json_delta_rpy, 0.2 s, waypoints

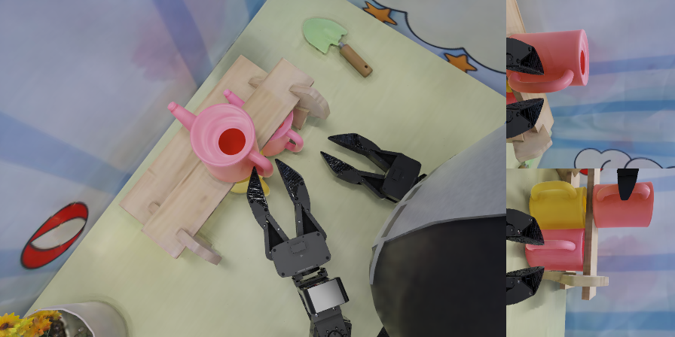R 200 -82 83, 98 18 -12, 19 -98 1, 29. L 256 48 202, 86 -52 -6, -52 -86 0, 32. Camera 210 140 764, 11 -14 -98, -77 -64 0

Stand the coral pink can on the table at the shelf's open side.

{"right": {"rotation": {"roll": 0.0, "pitch": -0.1, "yaw": 0.0}}, "left": {"position": {"x": 2.0, "y": -2.4, "z": 1.3}, "rotation": {"roll": -0.1, "pitch": -0.4, "yaw": 0.3}, "grip": 0.00}}
